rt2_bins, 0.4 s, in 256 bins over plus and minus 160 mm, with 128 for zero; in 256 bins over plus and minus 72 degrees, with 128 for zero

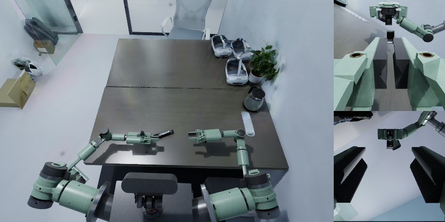R 430 -191 137, -6 99 -10, -87 0 50, 43. L 414 32 115, 0 -100 0, -87 0 50, 6. Camera -124 -50 1249, 56 2 -83, 4 -100 1

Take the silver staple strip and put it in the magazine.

0 132 240 126 128 129 127 105 128 128 128 128 128 128 250
